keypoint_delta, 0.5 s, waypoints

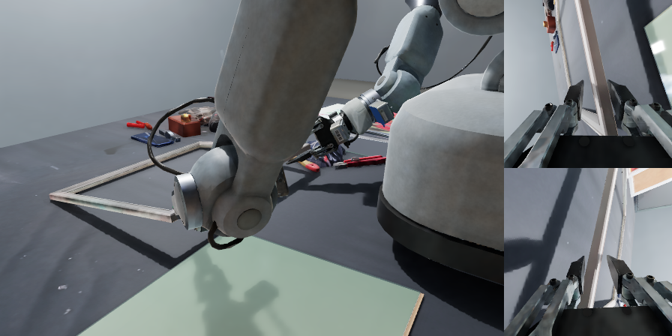R 85 311 900, -86 49 -12, -50 -87 5, 32. L -105 313 645, -29 46 84, 24 89 -40, 32. Camera 383, 0 36 93, 100 0 0

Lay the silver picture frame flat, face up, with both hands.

R488528490527532516503518502 L501532506497528477497509500
